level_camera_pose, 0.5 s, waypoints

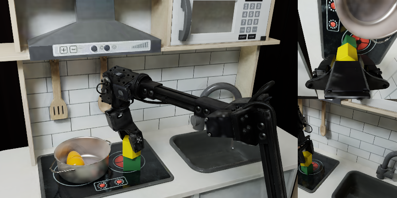R -27 344 591, 22 97 13, -51 0 86, 49. Camera 420, 1 38 93, 100 -3 0
R493586398522597513449500586049

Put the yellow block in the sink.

R492580397523596514448500585050
